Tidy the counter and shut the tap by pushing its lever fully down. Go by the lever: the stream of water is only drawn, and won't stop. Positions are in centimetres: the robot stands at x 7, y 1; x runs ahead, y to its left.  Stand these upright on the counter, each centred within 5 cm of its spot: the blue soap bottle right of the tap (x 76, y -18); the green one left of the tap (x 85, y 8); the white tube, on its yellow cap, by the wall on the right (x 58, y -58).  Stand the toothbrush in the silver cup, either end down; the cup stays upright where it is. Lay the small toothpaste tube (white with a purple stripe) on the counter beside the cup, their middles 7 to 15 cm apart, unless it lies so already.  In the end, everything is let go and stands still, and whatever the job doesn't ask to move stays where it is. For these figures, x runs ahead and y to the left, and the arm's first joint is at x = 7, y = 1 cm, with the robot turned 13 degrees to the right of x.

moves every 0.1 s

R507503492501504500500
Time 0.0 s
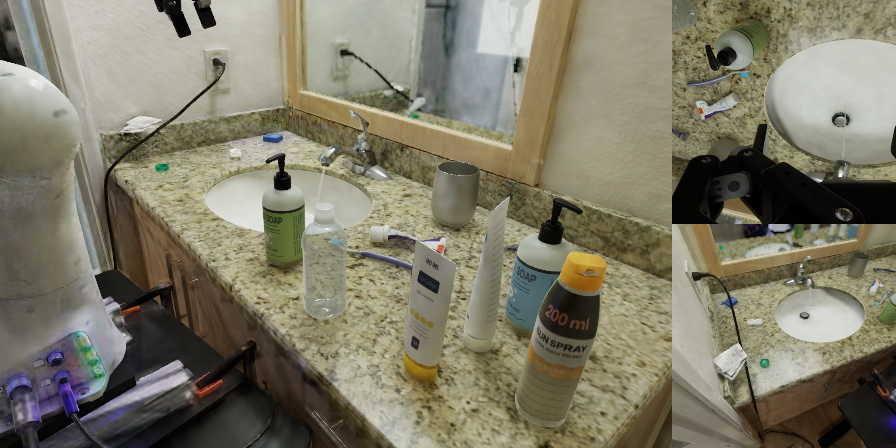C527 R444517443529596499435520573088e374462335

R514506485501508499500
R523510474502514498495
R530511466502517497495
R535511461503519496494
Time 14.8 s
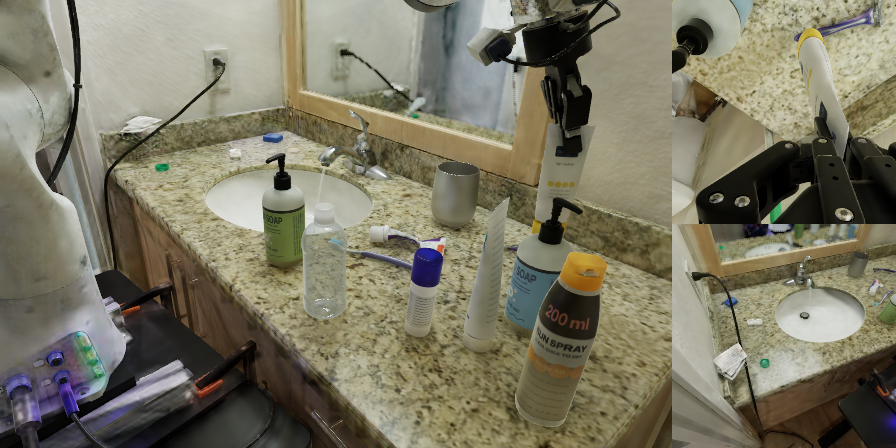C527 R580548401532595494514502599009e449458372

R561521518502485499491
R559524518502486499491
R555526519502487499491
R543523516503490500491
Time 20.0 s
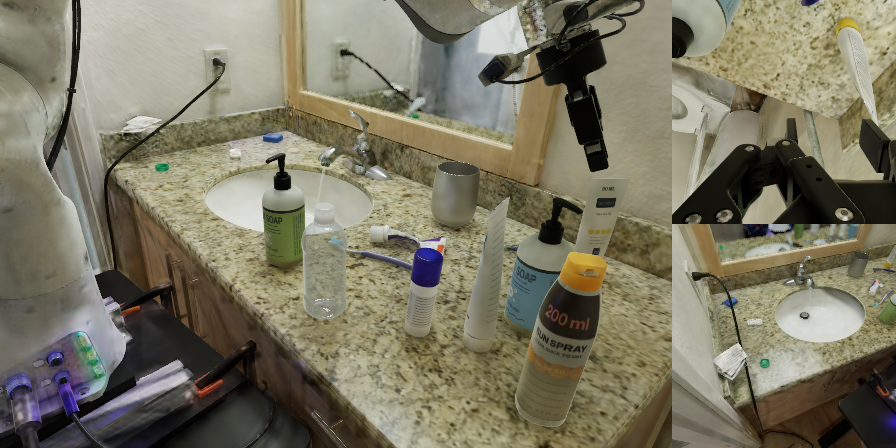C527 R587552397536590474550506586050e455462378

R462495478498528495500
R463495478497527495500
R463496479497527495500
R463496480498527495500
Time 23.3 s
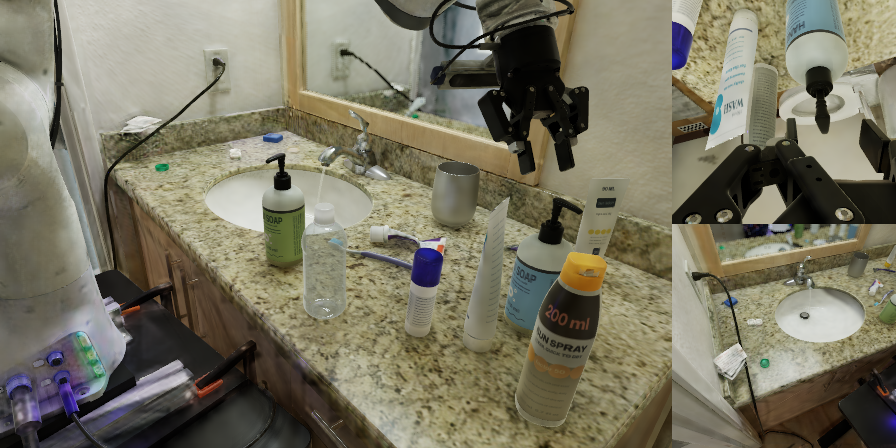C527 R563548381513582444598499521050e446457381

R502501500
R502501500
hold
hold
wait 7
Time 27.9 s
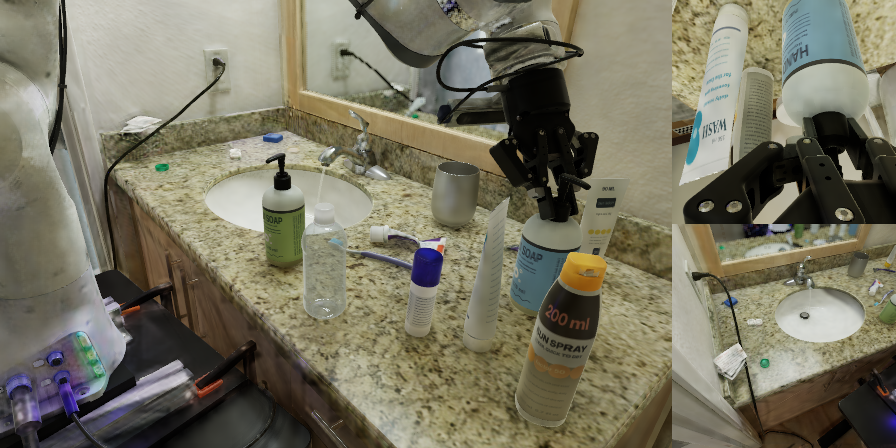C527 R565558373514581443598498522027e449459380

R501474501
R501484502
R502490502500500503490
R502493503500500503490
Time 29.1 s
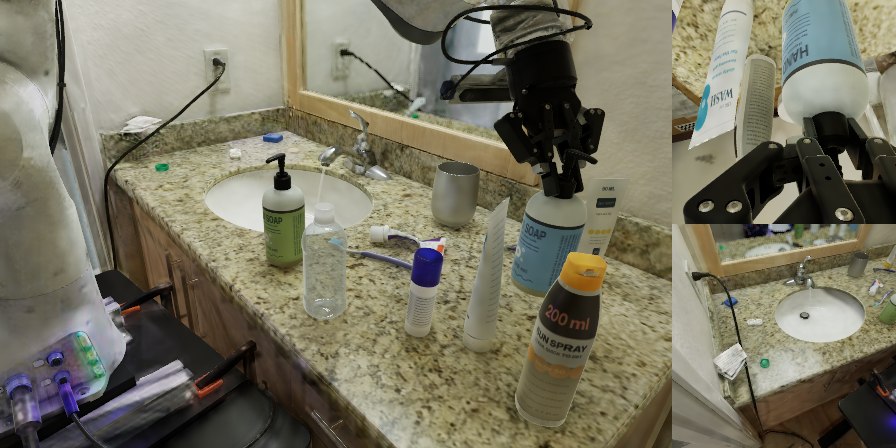C527 R565552373513582444598500522027e448458379

R501503500
hold
hold
R500498498
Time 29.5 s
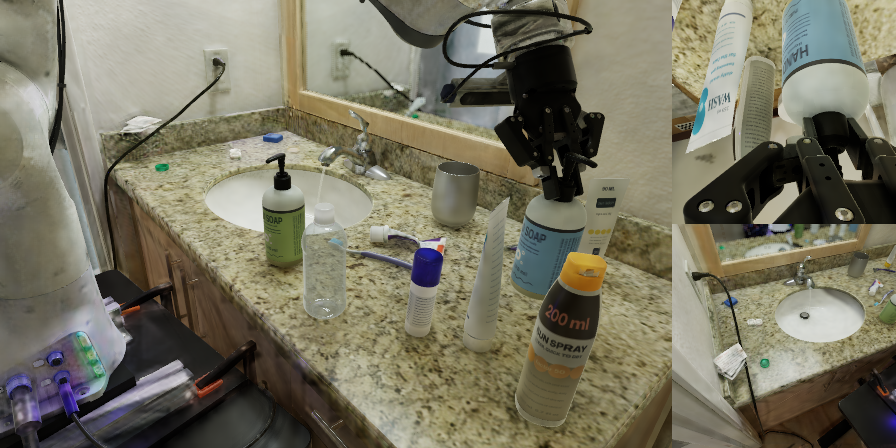C527 R566553373513581443598500522027e449458380

R500498499
hold
hold
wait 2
R496496510500497500490
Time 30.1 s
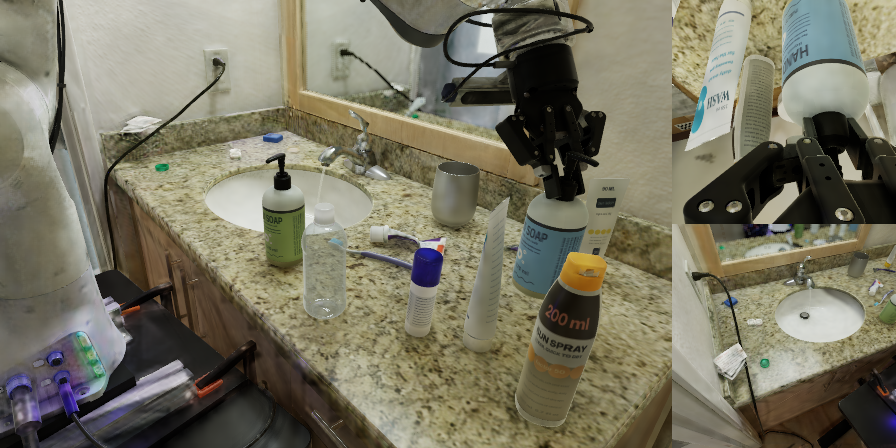C527 R566553373513581443598500522027e448458380

R494493520500494500490
R491488533500490500490
R488484540500487500490
R485481543500486500490
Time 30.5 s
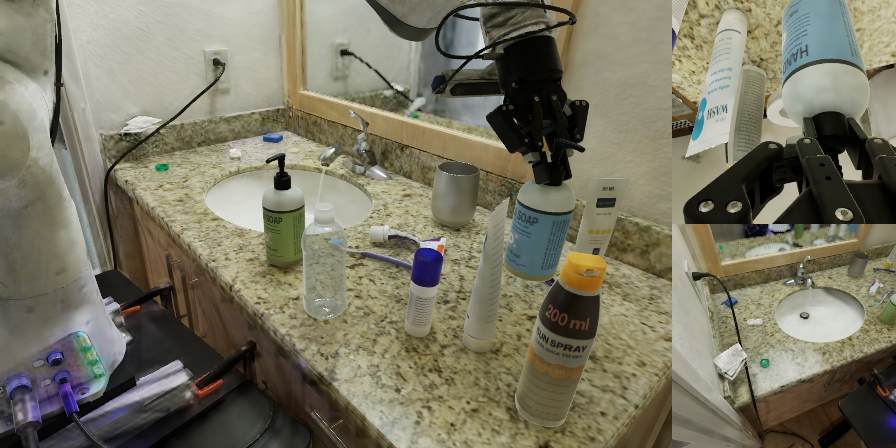C527 R565551383517582445596500529027e447458381

R483480541500485500490
R481480539499485500490
R481481537499484500490
R482481536498484500490
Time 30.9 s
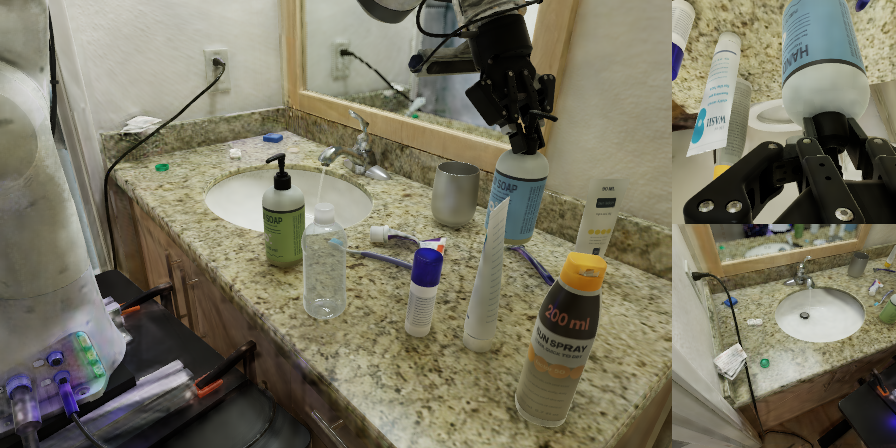C527 R562545398524583449591499541027e442456382

R482481536498484500490
R483482536498484500490
R484482536497484500490
R484482536497484499490
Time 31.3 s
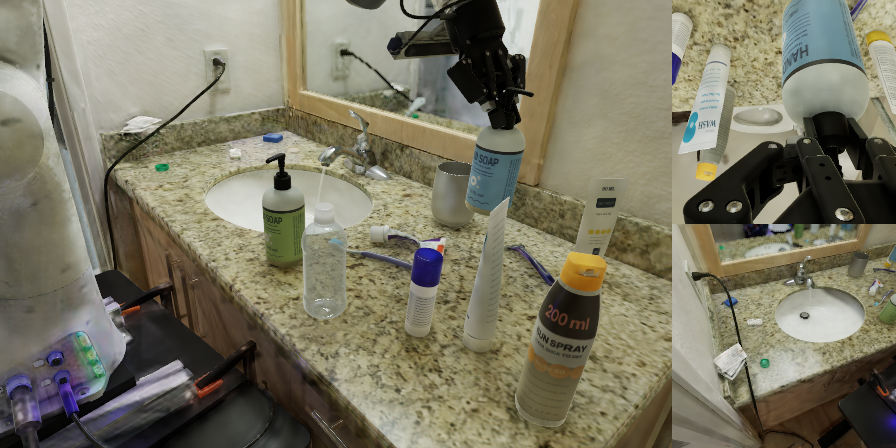C527 R558541411530583453585499553027e438454383

R485482536497484499490
R485482536497484499490
R485483536498483499490
R486483537498483499490
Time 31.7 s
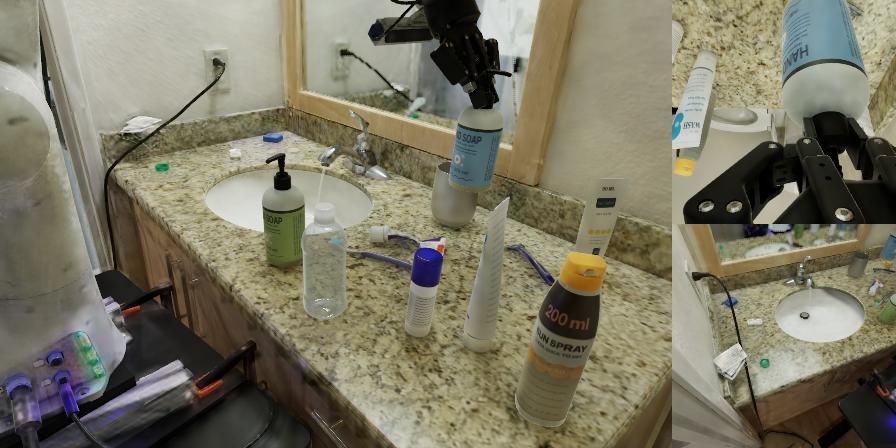C527 R554537424536583457577500564027e435453384

R487484538498483498490
R489485540498483498490
R490486541498483498490
R492487543498483498490
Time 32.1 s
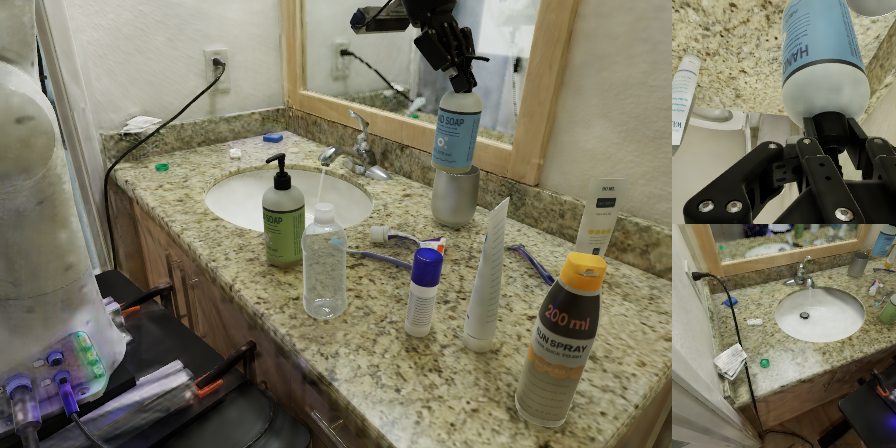C527 R549533437541583462567500574027e433453385

R494488544499483498490
R495489545499483497490
R496491546499483497490
R496494546499482497490
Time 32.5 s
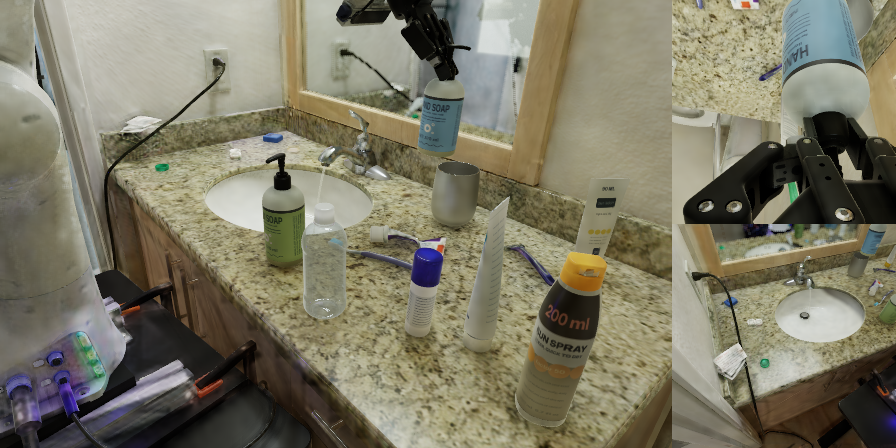C527 R545531450546583469556500583027e432453387

R496497548499482498490
R497501548499483498490
R499505549499483498490
R500510549499483497490
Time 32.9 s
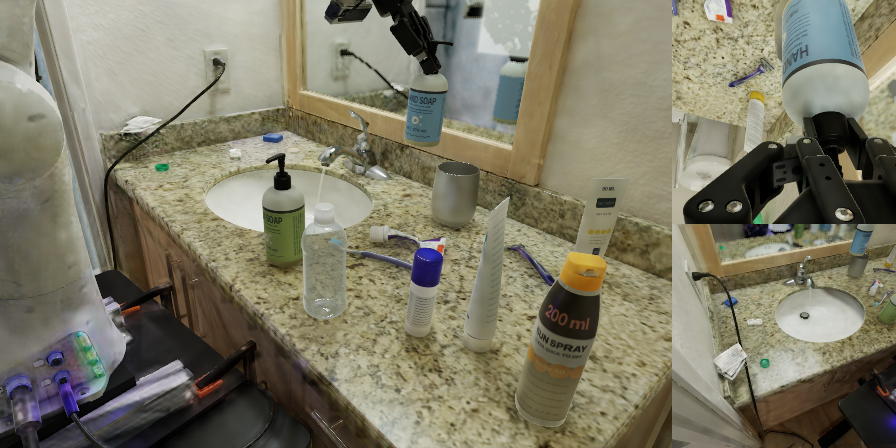C527 R541531463551583476543500590027e431453389

R500515549499483497490
R500520548499484498490
R500523547499485498490
R500525546499485498490
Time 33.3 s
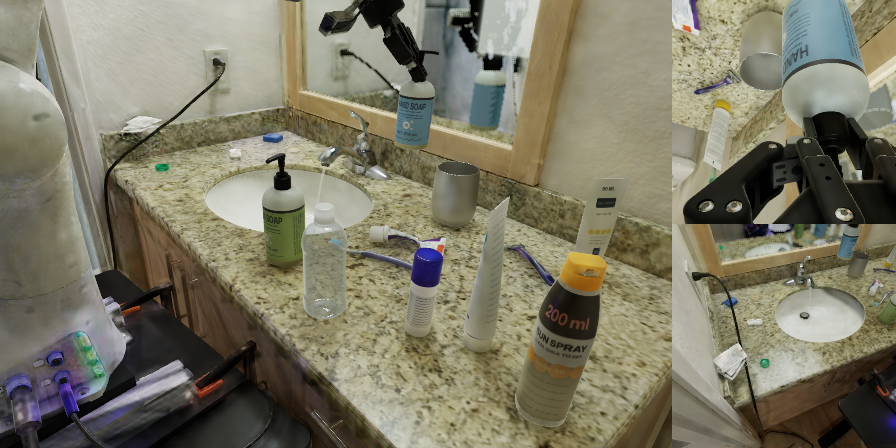C527 R538537476553583483531500595027e434455393

R500526545499485498490
R500529543500486498490
R500531541500486498490
R502536534500488498490
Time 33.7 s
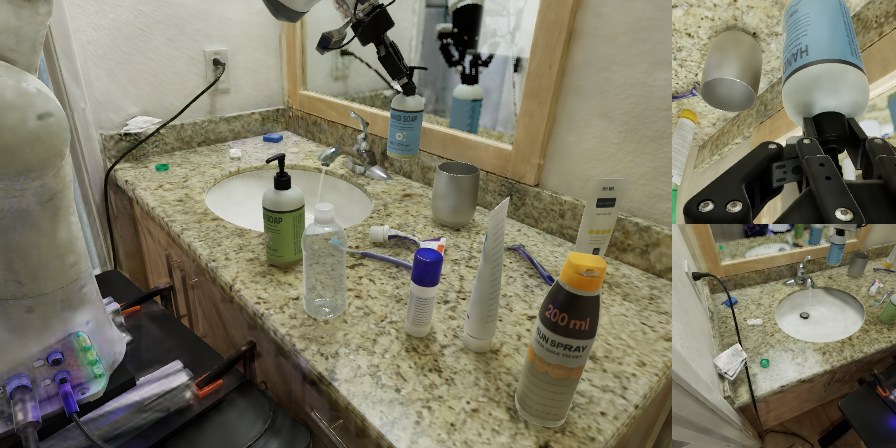C527 R536546486555583489520500598027e437458397

R503539528500490498490
R504530520500493498490
R505528514501496497490
R505524511501497497490
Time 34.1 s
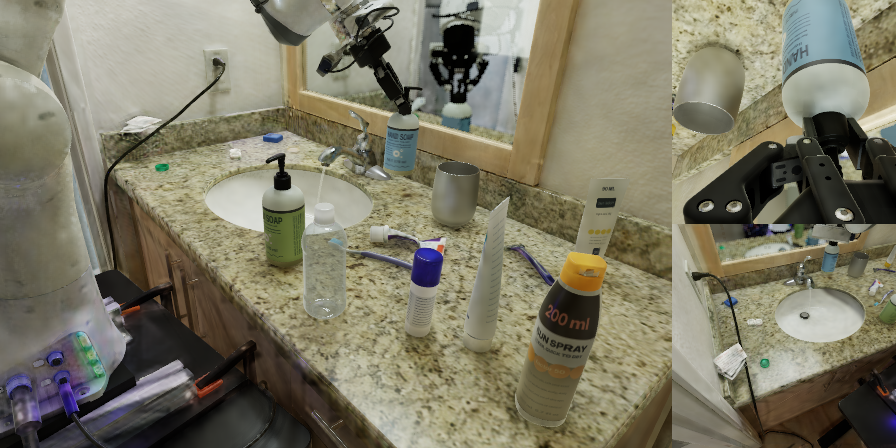C527 R535556490555583490515502599027e440462401

R505522509502498497490
R505517507502498497490
R504516506502498497490
R504514506502498498490
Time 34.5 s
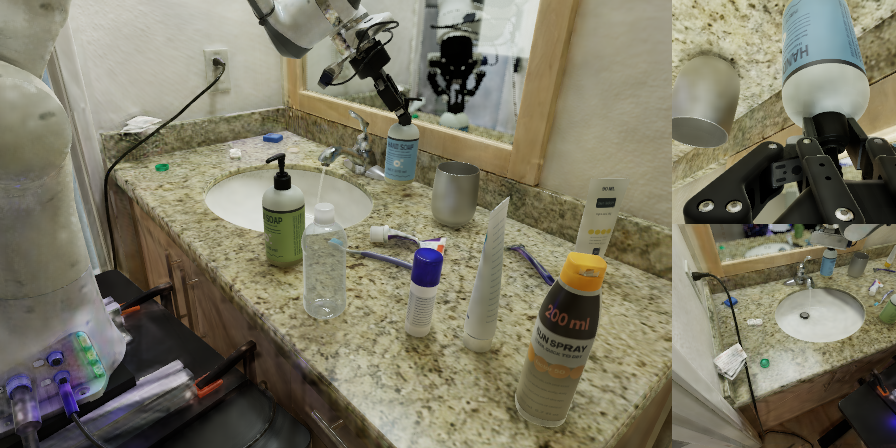C527 R536561491556583491514502599027e442463403

R503513505502498498490
R502512505502498498490
R502511505502498497490
R502511505502498497490
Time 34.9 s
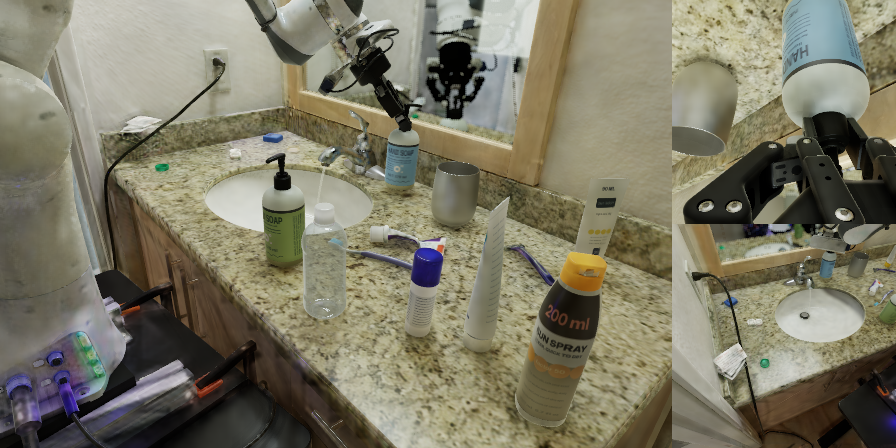C527 R536564491556582491514501599027e443464404

R501512505502498498490
R501509504502498498490
R501506504502498498490
R501503503502498498490
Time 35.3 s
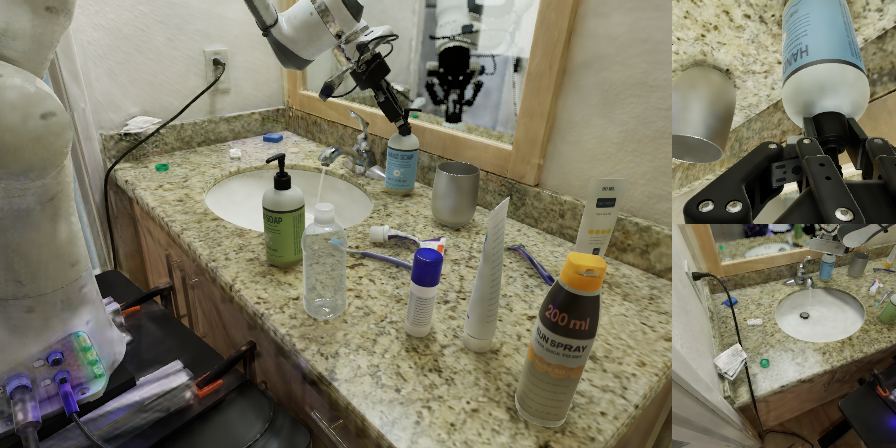C527 R536567491556582491515501599027e443465405

R501502503501498498540
R501502503501498498540
R500502503501498498540
R499503501501499499533
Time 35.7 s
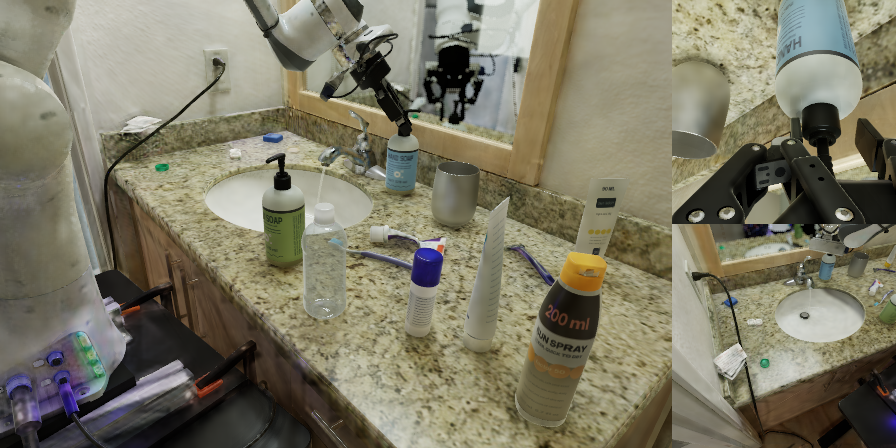C527 R537566493558581493513500599049e443465405

R498505499500500500524
R497506498500500501515
R497505498500500501506
R498503498
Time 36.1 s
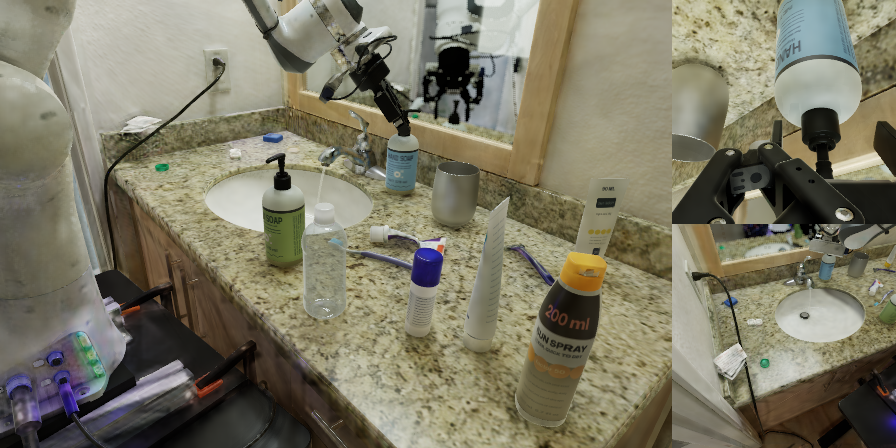C527 R537567493558581493513500599069e443465405

R499502499
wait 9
R496488500
R492477501
R487461501
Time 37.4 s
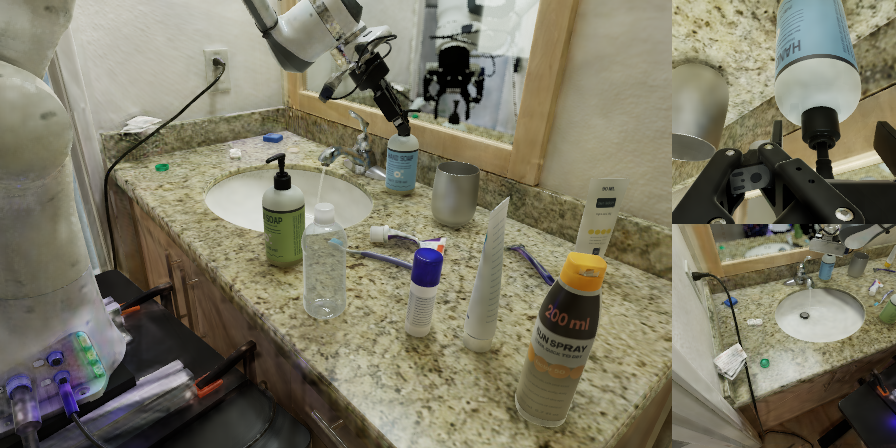C527 R536565493558581494513499599069e443464404

R483447501
R482447492499501503500
R482452484499502505500
R485470469500503509500
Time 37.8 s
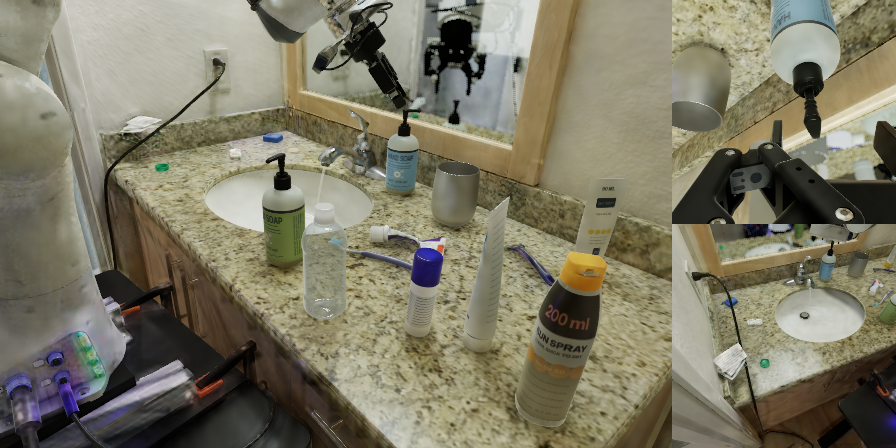C527 R533551493557582495514496599069e438460400

R487487457501504513500
R490502448501505515493
R492510445502505516493
R491513447503505516492
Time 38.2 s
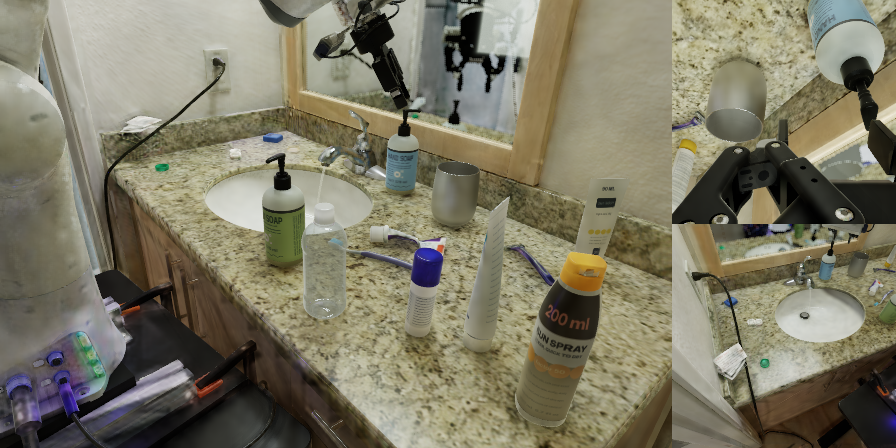C527 R533551480545589493522496597061e436456393

R490514450505504515500
R490514451505504515500
R490513451505504515500
R491513452505504514495
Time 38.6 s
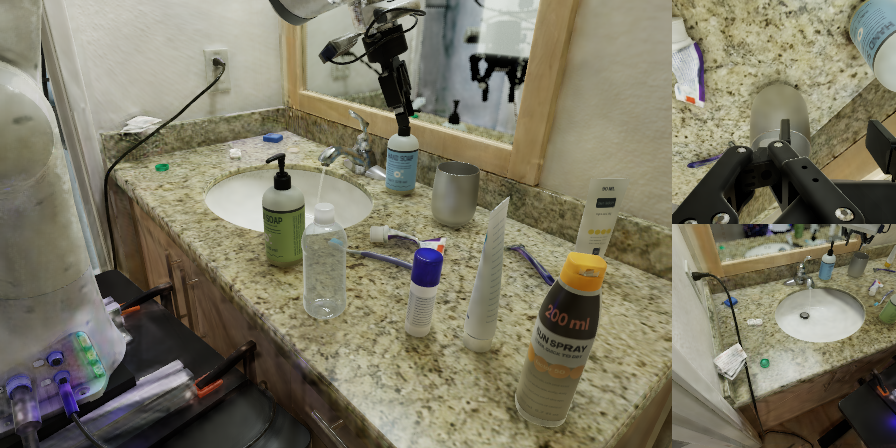C527 R532556466531595495530495595058e435454388

R491512453506504514495
R491512453506504514494
R491512454506504514500
R491512454506504514500
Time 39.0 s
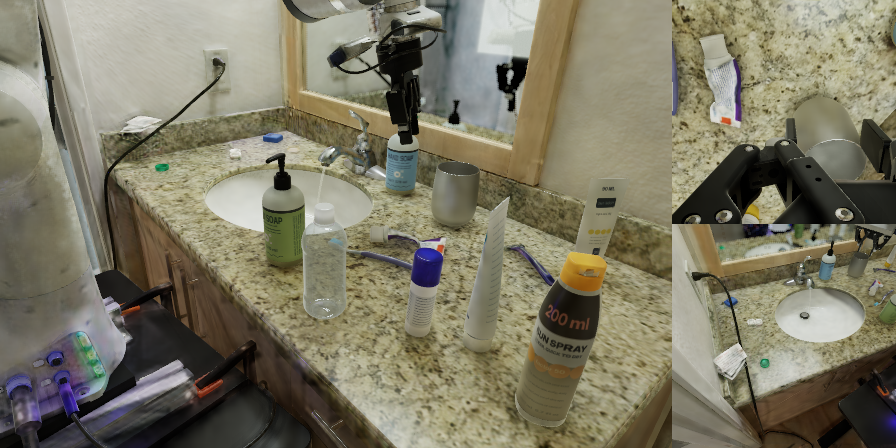C527 R532560453518598499537494593051e434453384

R491512455506504514500
R490512455506504515494
R489511455506504515494
R489511455506504516494
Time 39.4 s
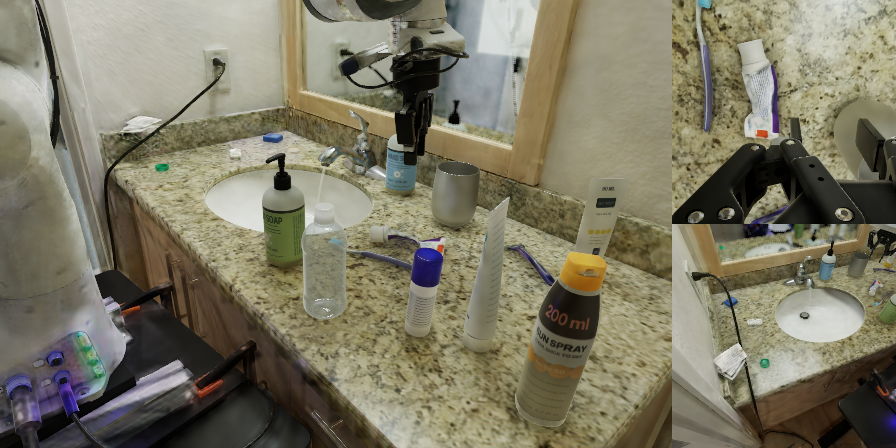C527 R532565439505600504544494590045e435452380

R489510456506503516500
R489510457506503516495
R490511458506504515500
R491513460507504515500
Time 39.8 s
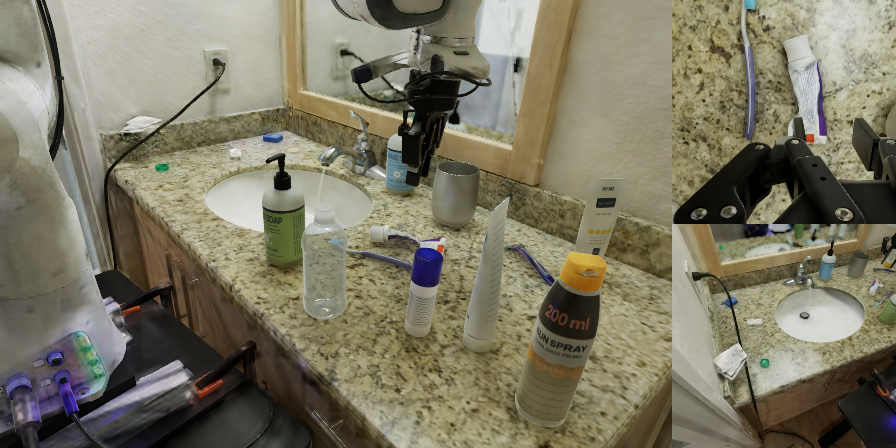C527 R531569424492599509550496586040e437452377

R492515461507504516500
R493518465507503515495
R495518471506503514495
R497516479506502511500
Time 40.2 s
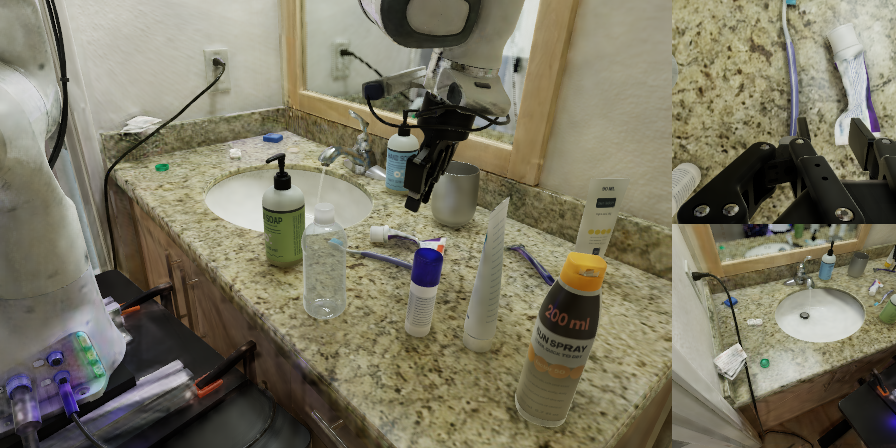C527 R530574411480597515556499583035e440453375

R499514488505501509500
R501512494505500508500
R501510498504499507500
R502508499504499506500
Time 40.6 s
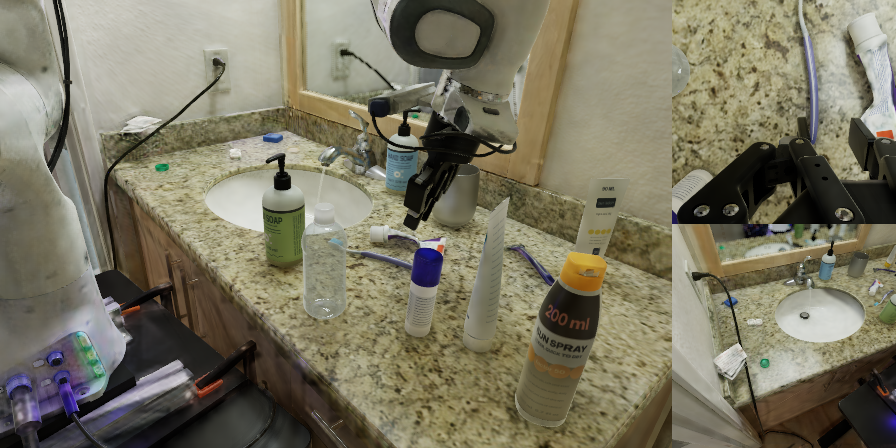C527 R529579407475595517558501581035e443455375

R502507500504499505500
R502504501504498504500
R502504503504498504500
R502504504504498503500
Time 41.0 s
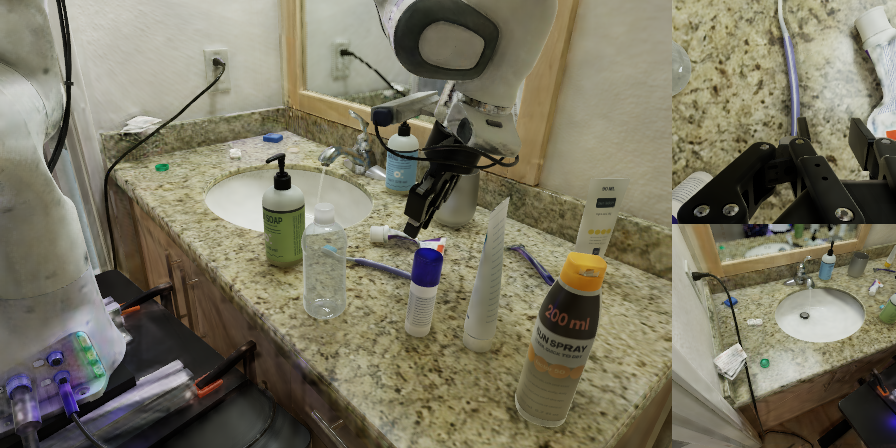C527 R529581406474595518558501581035e445456375

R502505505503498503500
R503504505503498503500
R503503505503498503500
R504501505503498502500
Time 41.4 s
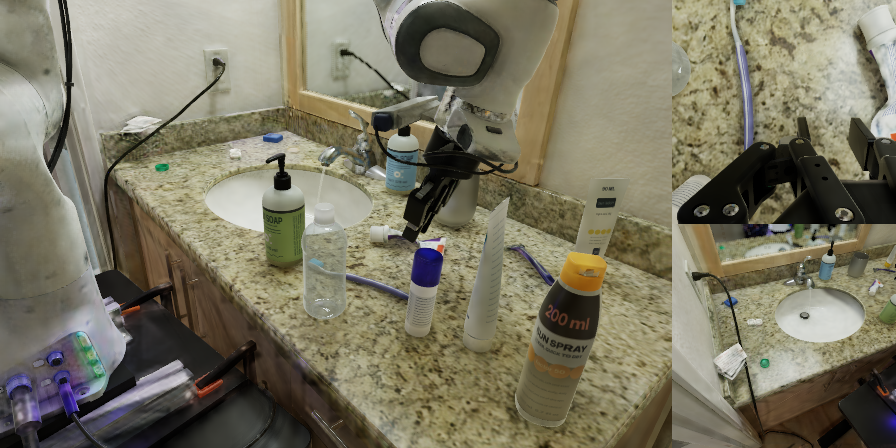C527 R529583406473595518558502581035e446456375

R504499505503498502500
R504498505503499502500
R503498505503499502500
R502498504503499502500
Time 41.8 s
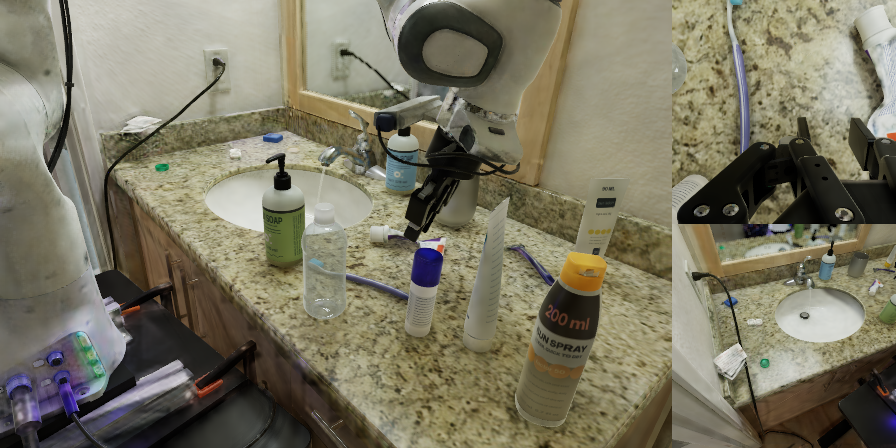C527 R529583406472594519558501582035e447457375

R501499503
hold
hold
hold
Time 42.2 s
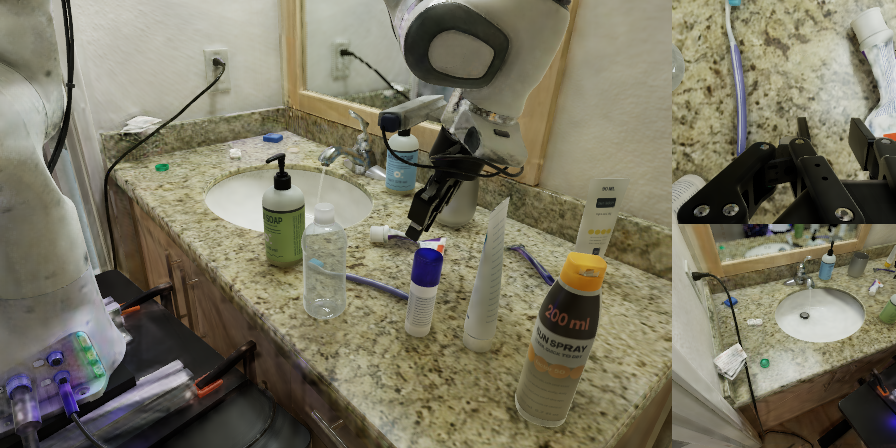C527 R530583407471594520557500582035e448457375

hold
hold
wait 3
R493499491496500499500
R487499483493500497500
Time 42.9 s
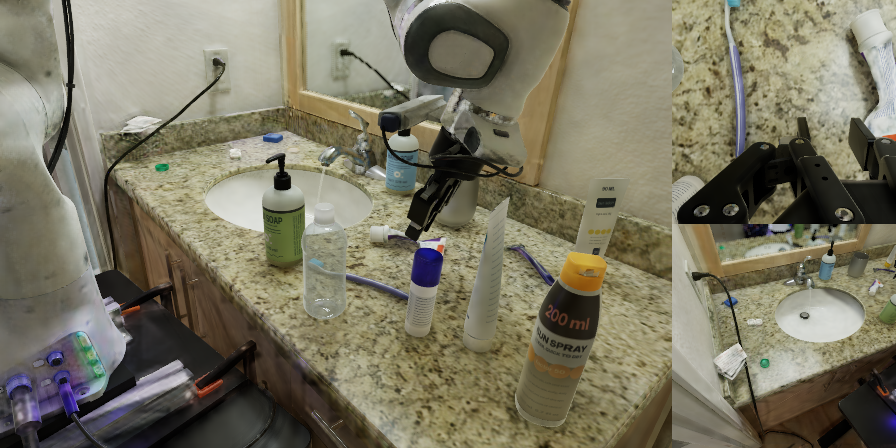C527 R530583407471594520557500582035e448457375

R479499473489499496500
R471498464485499494500
R469497461484500492500
R468497463485500492500
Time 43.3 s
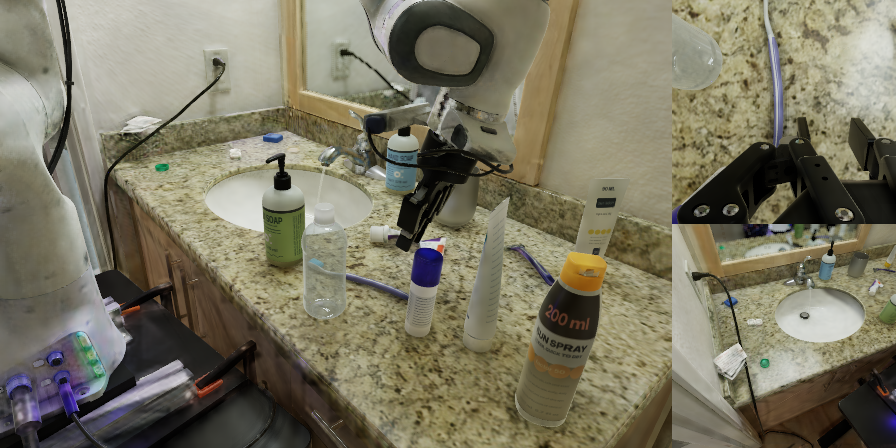C527 R525583398472596509556508582035e444455374

R472507472489500492500
R477518481492500494500
R482527489494500495500
R486533493495500496500
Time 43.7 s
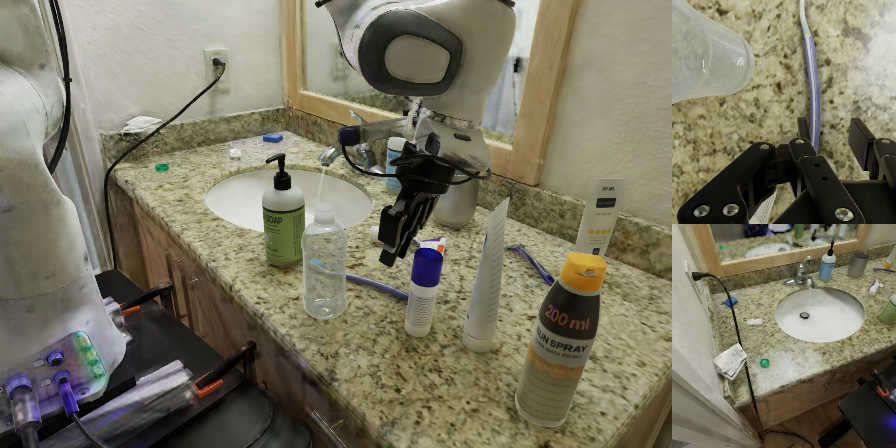C527 R519588393475597503556511582035e440453373

R491531495496500496500
R495529496497500497500
R497524496497500497500
R498520497497500497500
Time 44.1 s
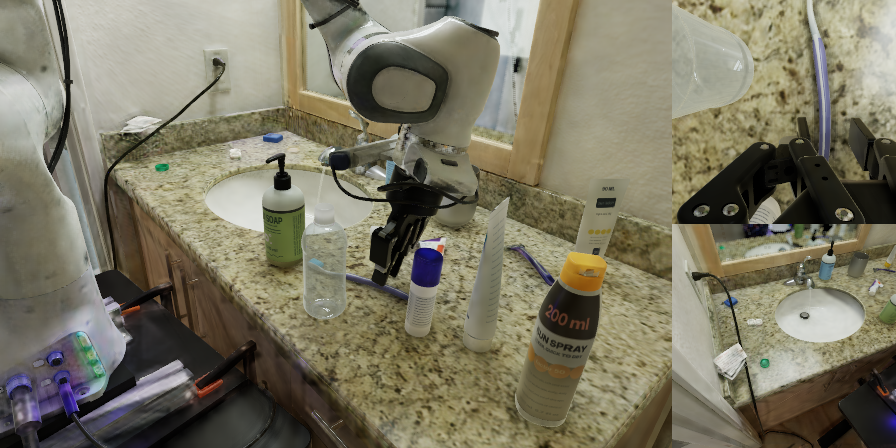C527 R517595393476597503557512582035e443454374

R499516498497500497500
R499512498497500497500
R499510498498500497500
R500508498498500497500
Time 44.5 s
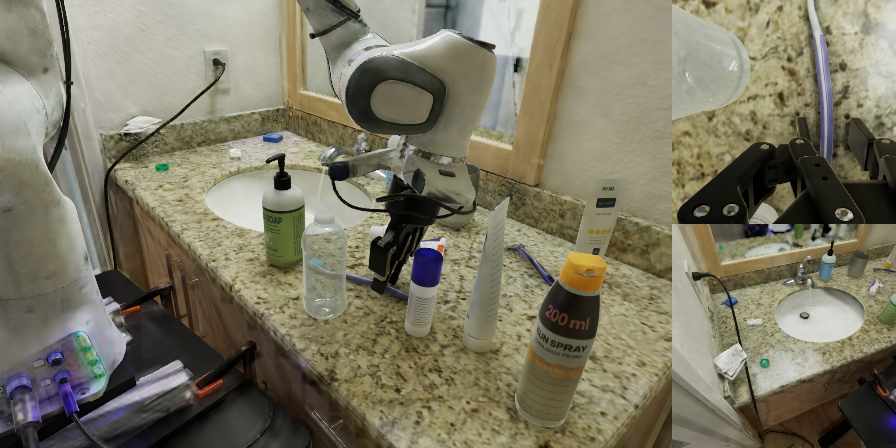C527 R516598393476597502557512582035e444455374

R499507498498500497500
R499505498498500497500
R499505498498500498500
R499505498498500498500
R499505498498500498465
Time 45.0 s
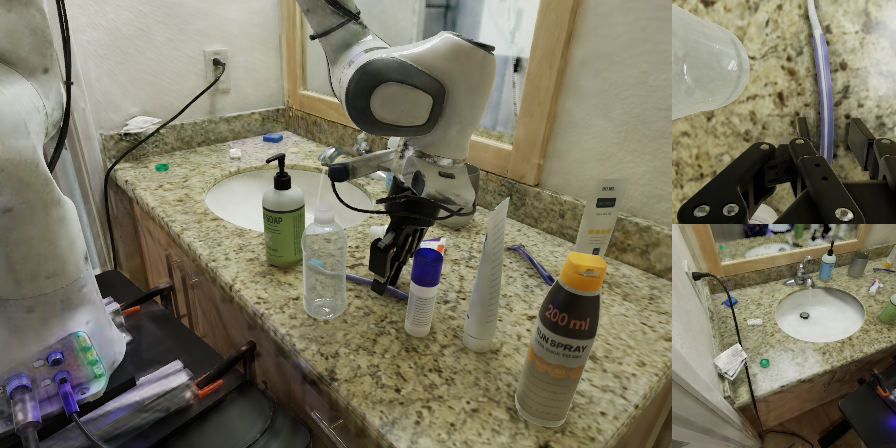C527 R517599393476597502557512582034e445456374

R499505498498500498465
R499505498498500498468
R498505498498500498478
R498504497498500498487
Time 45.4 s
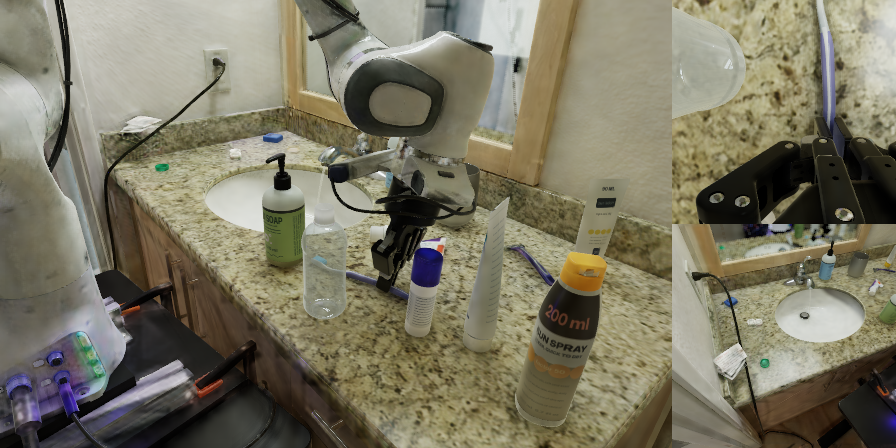C527 R517599393477597502557512581009e445456375

R497504496498500499491
R497504496498499499491
R497504496498499499491
R497504496
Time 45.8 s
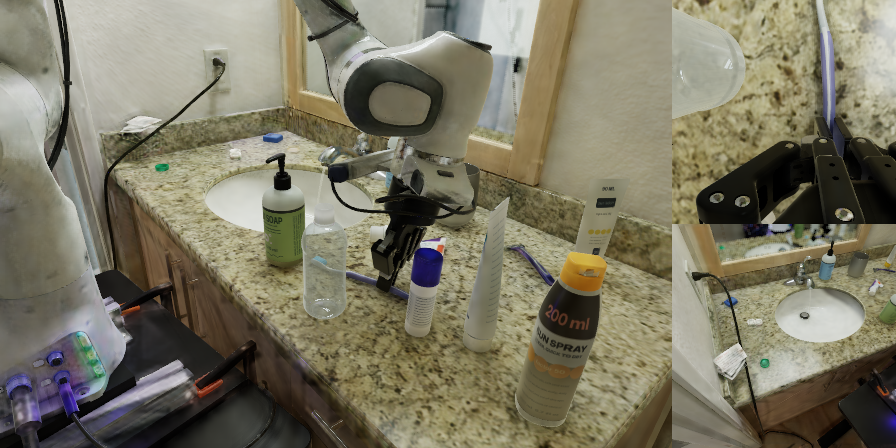C527 R517599393478597502557512581009e444455375

R497504496
R497504496
R497504496
R497494496
R497484496
R497466496
R497448497
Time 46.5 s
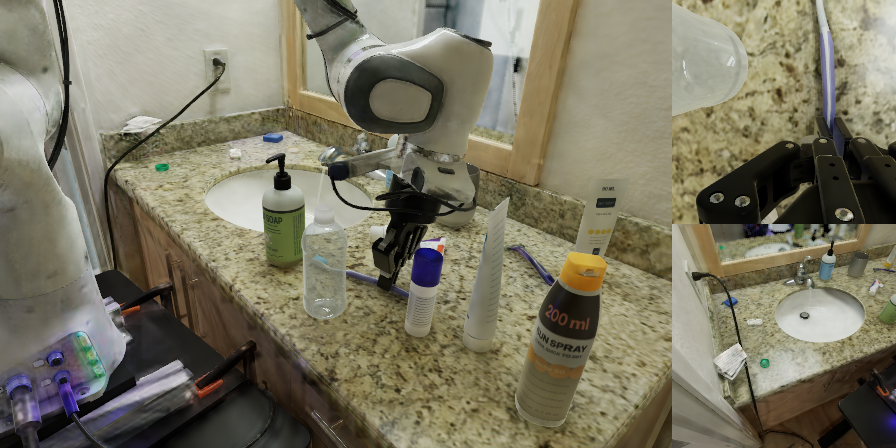C527 R517597393478598501557512582009e443455374

R496434498
R497427499
R497432499
R497441499
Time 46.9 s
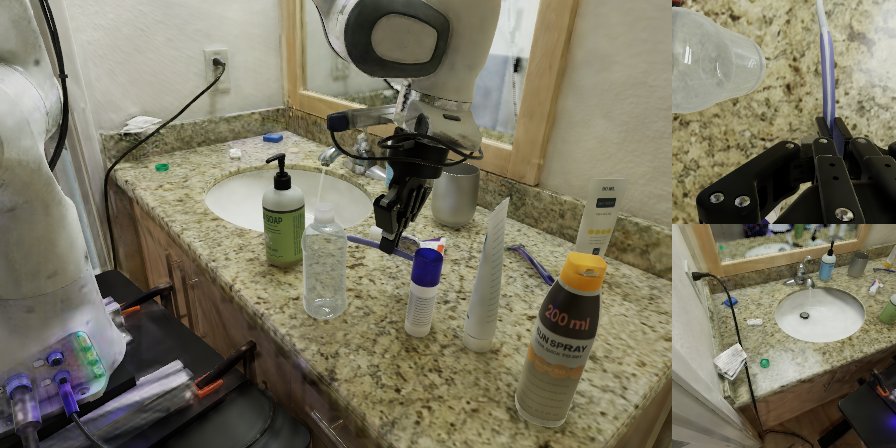C527 R517580393479598501557512582009e433451372

R497455499
R497466499
R498478498
R498485498
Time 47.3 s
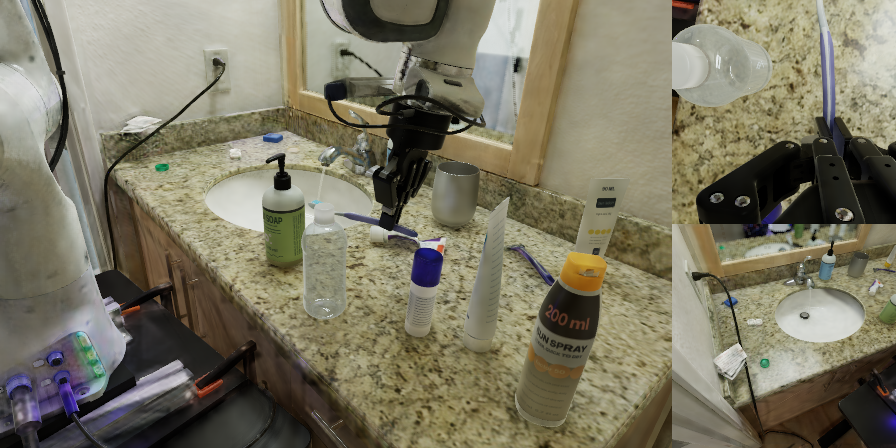C527 R517573393479598501557511582009e428449370

R499488498
R499489498
R499489499
R499489499
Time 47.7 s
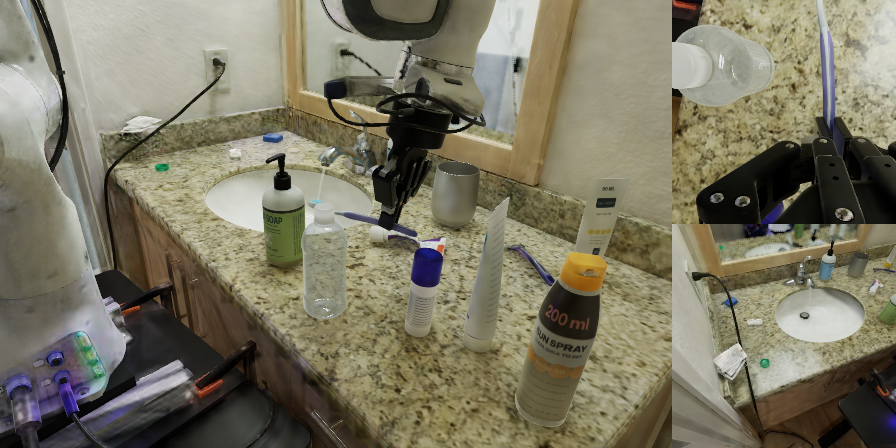C527 R516572393478598501557512582009e428449370

R500490499
R500492500
R500496500
hold
